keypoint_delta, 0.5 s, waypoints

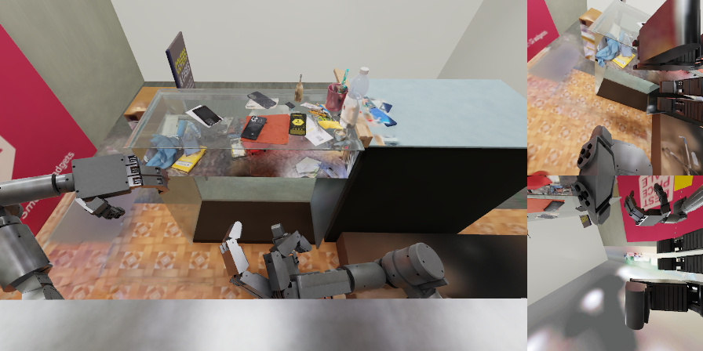R 3 400 194, -39 -14 91, 51 79 34, 94, tips -59 -42 149, -88 -148 147, -66 -171 144, -6 -90 64. L -359 527 367, -17 98 11, 65 2 76, 96, tips -60 61 142, -81 169 130, -59 195 128, -11 105 32. Base. Head 0 50. Camera 632, 0 77 64, 100 0 0

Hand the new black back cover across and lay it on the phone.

R500500500498497499503504502m500500500r500500500 L500500500500500500500500500t500500500i500500500r500500500 B524497500 E500499
